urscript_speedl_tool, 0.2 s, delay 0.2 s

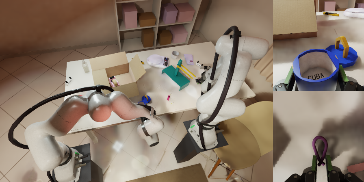R 584 1062 862, 1 92 40, 100 -1 0, 14. L 41 1062 612, -23 18 96, 97 1 23, 70. Camera 1084, 0 81 59, 100 0 0

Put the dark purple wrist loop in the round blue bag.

speedl(in_tool([0.062, -0.038, -0.137, -0.17, -0.14, -0.40]), a=5) # right
rq_move(255) # right
speedl(in_tool([0.000, 0.000, 0.000, 0.00, 0.00, 0.00]), a=5) # left
rq_move(165) # left
